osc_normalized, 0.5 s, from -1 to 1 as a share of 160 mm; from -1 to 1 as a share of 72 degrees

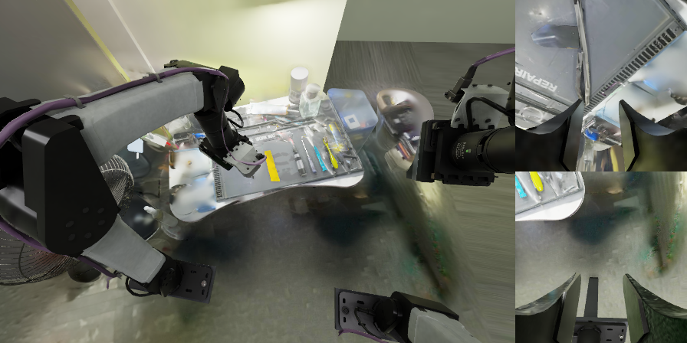R 268 -269 183, 48 1 -88, 4 -100 1, 45. L 319 171 81, -8 -10 -99, -85 53 2, 38. Camera 54 -2 564, 42 13 -90, 15 -99 -8

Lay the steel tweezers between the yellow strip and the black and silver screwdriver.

[0.000, 0.000, 0.000, 0.000, 0.000, 0.000, -0.03, 0.042, -0.011, -0.061, 0.000, 0.000, 0.000, 0.13]
